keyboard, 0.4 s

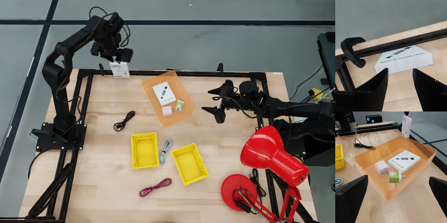R 173 870 472, -86 40 33, 35 0 94, 79. L -251 885 692, 3 100 8, 97 -1 -26, 31. Camera 1023, 0 90 43, 100 0 0

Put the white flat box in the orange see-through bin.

L> a3 w3 i7 e37 l5 z12
